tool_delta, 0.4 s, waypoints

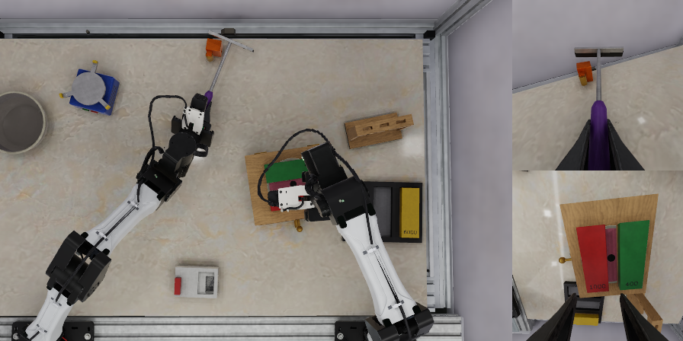R 131 1063 -5, -14 99 0, -7 -1 100, 57. L -116 1172 215, 33 39 86, 93 3 -37, 20. Camera 1230, 1 100 5, 100 -1 0

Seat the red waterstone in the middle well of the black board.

R517496498503503491501 L526503504505512495480
